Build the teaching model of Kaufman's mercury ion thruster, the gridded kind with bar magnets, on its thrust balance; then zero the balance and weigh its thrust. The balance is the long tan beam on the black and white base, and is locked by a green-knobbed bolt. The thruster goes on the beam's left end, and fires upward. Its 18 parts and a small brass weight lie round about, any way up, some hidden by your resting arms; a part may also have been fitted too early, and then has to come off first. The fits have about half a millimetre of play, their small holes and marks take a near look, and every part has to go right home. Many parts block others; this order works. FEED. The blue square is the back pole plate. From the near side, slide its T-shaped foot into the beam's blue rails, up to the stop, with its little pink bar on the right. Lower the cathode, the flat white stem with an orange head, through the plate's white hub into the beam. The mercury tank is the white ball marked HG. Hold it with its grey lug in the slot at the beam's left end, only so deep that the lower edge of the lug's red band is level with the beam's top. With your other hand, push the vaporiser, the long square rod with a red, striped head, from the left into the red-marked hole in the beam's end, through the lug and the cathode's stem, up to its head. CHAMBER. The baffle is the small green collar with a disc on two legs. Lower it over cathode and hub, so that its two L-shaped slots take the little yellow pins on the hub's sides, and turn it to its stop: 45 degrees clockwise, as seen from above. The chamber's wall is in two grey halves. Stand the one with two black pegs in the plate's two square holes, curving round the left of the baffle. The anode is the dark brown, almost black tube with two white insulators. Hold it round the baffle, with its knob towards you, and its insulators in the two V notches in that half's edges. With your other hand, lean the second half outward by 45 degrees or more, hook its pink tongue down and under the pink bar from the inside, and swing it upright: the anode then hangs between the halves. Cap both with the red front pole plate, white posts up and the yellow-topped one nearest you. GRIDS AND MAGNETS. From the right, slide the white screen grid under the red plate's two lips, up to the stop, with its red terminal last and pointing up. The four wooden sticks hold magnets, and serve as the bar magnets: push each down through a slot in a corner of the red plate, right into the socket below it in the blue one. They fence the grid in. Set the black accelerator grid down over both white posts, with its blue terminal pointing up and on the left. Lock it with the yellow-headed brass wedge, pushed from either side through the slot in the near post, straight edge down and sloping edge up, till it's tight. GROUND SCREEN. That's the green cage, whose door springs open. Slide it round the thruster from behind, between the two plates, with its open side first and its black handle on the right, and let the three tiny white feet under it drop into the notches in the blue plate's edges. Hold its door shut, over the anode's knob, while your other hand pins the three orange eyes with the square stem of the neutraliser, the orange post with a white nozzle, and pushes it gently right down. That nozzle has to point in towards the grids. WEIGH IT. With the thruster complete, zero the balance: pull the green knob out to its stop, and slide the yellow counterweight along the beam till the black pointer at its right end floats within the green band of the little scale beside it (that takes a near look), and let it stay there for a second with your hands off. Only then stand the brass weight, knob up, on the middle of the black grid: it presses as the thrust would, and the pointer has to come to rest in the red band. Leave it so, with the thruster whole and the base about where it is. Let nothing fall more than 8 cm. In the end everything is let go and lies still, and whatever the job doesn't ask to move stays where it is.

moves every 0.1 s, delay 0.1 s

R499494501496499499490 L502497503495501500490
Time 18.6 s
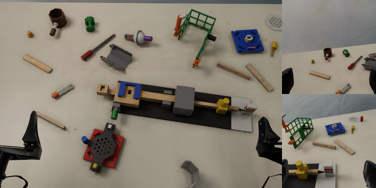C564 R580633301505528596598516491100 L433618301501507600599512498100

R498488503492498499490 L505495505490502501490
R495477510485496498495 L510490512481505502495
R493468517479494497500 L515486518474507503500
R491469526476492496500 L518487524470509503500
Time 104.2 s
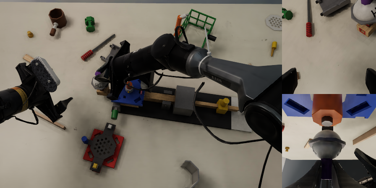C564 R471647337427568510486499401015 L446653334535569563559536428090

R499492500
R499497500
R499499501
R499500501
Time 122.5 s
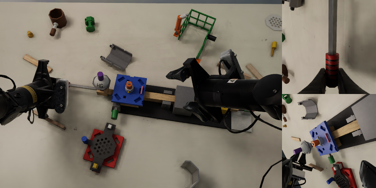C564 R524636320444571543554570454090 L441668343528569567490571430016

R531509486520486481500
R518505493512492488500
R509502499506496493500
R505500502503499497500
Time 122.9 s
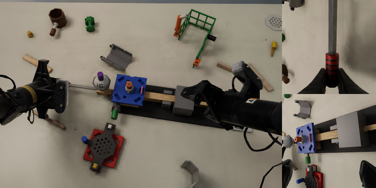C564 R533638315450571549571567477090 L441668343528569567490571430016

R503500502502499498500
R503500502
R503500502
R502500501
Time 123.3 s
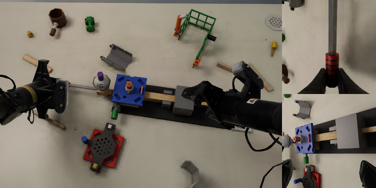C564 R533638315450571550572566479090 L441668343528569567490571430016

hold
hold
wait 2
L501501500499500499500
hold
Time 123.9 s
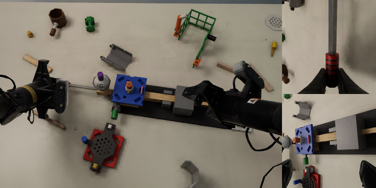C564 R534638315450571550573566479090 L442668343528569566490571430016

L503500499
L504500500
L505500500
L506500499
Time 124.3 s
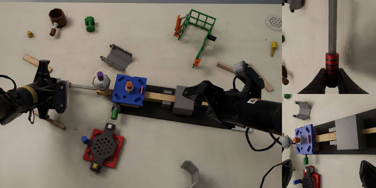C564 R534638315450571550573566479090 L443668343529569566490571430016

L505501499
L503501499
hold
hold
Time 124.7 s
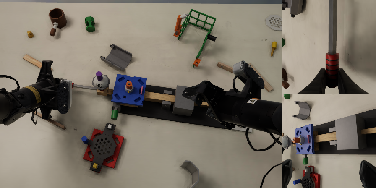C564 R534638315450571550573566479090 L444668343530569566490571430016

hold
hold
L501500500
L503501499
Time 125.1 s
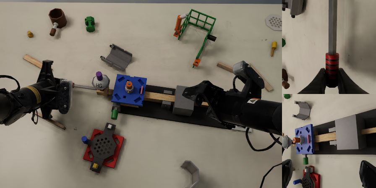C564 R534638315450571550573566479090 L445667343530569566490571430016

L506501499
L509501498
L510501498
L511500498500500500500
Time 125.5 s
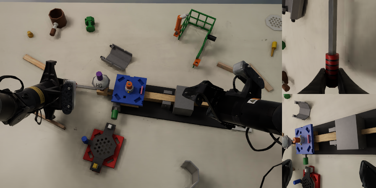C564 R534638315450571550573566479090 L447667342530569566490571430016

L508500498
L506500499
L504500499
L502500499
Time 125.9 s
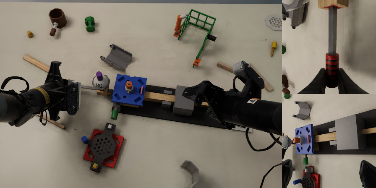C564 R534638315450571550573566479090 L450667342530569566490571430016

L503501499
L504500499
L505500499
L504501499
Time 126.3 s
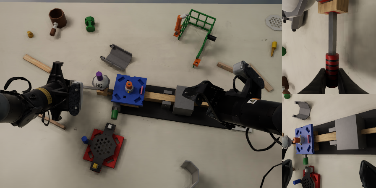C564 R534638315450571550573566479090 L452667342530569566490571430016

L503501499
L503500499
L502501499
hold
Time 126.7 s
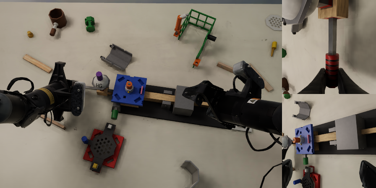C564 R534638315450571550573566479090 L453667342530569566490571430016

hold
hold
L502501500
L504501499
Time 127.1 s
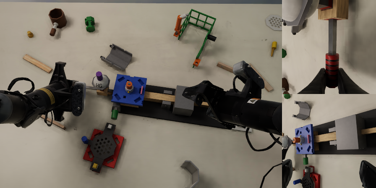C564 R534638315450571550573566479090 L453667341530569566490571430016

L507501499
L510501498
L512501498499501499500
L514501497
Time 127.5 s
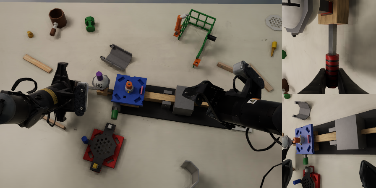C564 R534638315450571550573566479090 L455667341529569566490571430016

L514500498
L513501498
L508501499
L504501500
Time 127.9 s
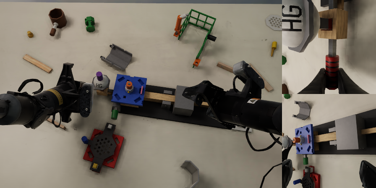C564 R534638315450571550573566479090 L459667341530569566490571430016

L504501500
L505501500
L506501500
L507501499
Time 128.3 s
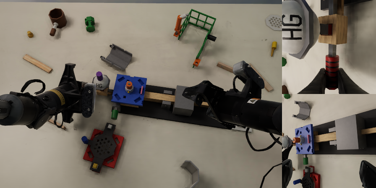C564 R534638315450571550573566479090 L460667340530569566490571430016

L509501499
L510501499
L510501499
L510501499
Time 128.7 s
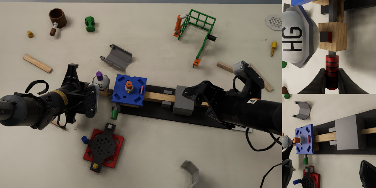C564 R534638315450571550573566479090 L462667340530569566490571430016

L508501499
L506501499
L505501500
L505501500
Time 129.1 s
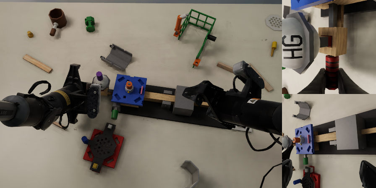C564 R534638315450571550573566479090 L463667340529569566490571430016

L504501500
L504501500
L504501500
L502501500
hold
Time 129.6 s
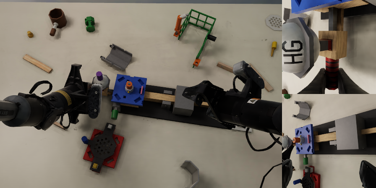C564 R534638315450571550573566479090 L464667340530569566490571430016

hold
L499501501500500499490
L499500501499501499490
L499500501499500499517
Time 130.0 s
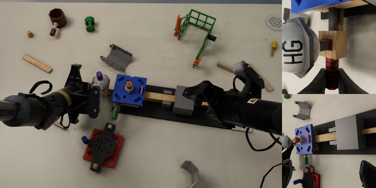C564 R534638315450571550573566479090 L464667340530569566490571430016

L498500501499500499517
L498500501500500500511
L497500502
L495500502
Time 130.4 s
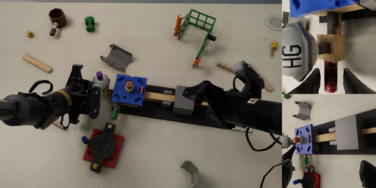C564 R534638315450571550573566479090 L465668339532570564489570429031

L496500502
L495495499
L494492495
L491484488
L488479480
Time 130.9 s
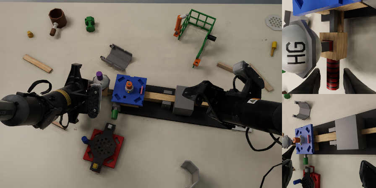C564 R534638315450571550573566479090 L464666339532569565490571430031

L483480486498498502525
L478482495497496504525
L467483515497492507512
L459481533499488510500
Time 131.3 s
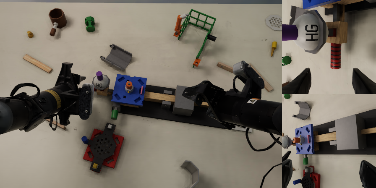C564 R534638315450571550573566479090 L459660336529571564490569428055

L469477546501483502500
L482475551502480493500
L485488548498471487500
L482500543494463486500
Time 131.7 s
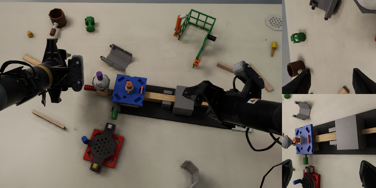C564 R534638315450571550573566479090 L450652352516570570502570429055

L489505540493460481500
L501505539495460475500
L510504539498462472500
L513504538500462471500
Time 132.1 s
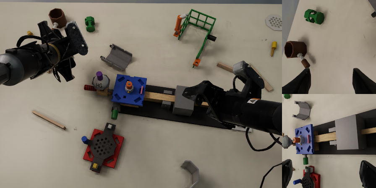C564 R534638315450571550573566479090 L447653367501572569547561436055

L514505535500463472500
L515506534501463472500
L516508531501464472500
L517510529501463471500
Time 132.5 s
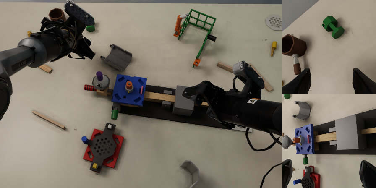C564 R534638315450571550573566479090 L451655380494572569584541465055

L518511525501464472500
L519511522501465473500
L515509516501471478500
L512507511501477483500
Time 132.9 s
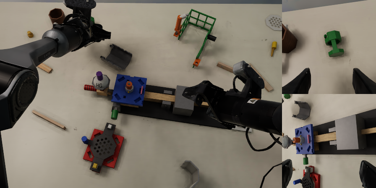C564 R534638315450571550573566479090 L456660390488573568599513502055

L506503505501487490500
L502500502501493495500
L501498500500497498500
L501497500
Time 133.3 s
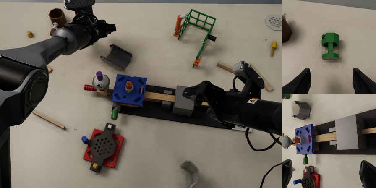C564 R534638315450571550573566479090 L458662392487573567598502518055

L500497500
L500498499
hold
hold
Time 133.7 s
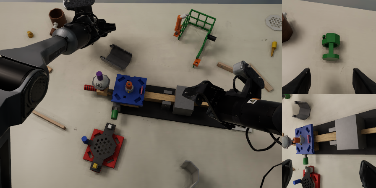C564 R534638315450571550573566479090 L458662392486573566598501519055

hold
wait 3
L499502505
L498506509501501500500
L496515517
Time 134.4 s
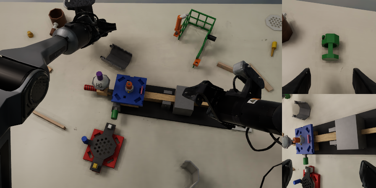C564 R534638315450571550573566479090 L458661392486573567598501519055

L494524522
L494526523
L494524521
L495517516
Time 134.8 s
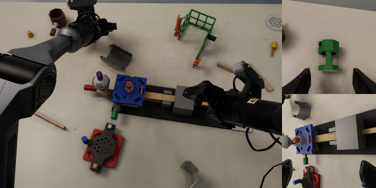C564 R534638315450571550573566479090 L458668398486573567598502519055

L497512511
L498507507
L498504504
L498502503501501499483
